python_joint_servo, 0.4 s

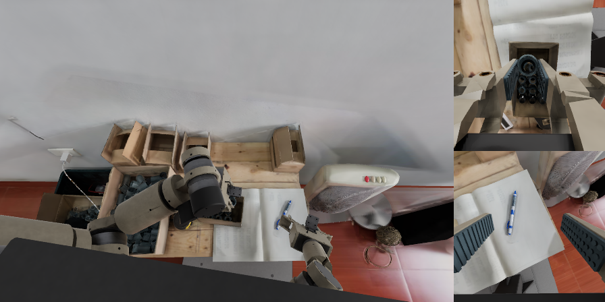R joints 98 -113 28 86 -41 -97 -109, 318 -181 137, 45 -13 -88, -28 -96 0, 76. L joints -106 -121 153 -86 6 104 25, 356 44 148, 2 -20 -98, -100 -2 -2, 23. Base. Head 8 62. Camera 174 8 831, 46 10 -88, 14 -99 -3
right.servo_j([1.718, -1.973, 0.483, 1.510, -0.718, -1.698, -1.900])
right.gripper.move(0.076)
left.servo_j([-1.849, -2.105, 2.677, -1.497, 0.102, 1.817, 0.431])
left.gripper.move(0.023)
base.move(0.000, 0.000, 0.000)
head.move(0.140, 1.081)

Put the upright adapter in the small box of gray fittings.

left.servo_j([-1.875, -2.094, 2.706, -1.470, 0.059, 1.785, 0.391])
left.gripper.move(0.007)
